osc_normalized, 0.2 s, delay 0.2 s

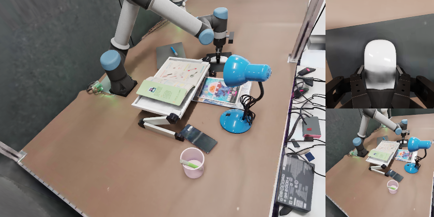R 502 419 23, -1 0 -100, 18 -98 0, 51. Camera 796 -599 729, -45 52 -72, 86 47 -20

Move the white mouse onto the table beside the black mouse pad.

[0.002, 0.001, 0.000, 0.000, 0.000, 0.000, 0.75]
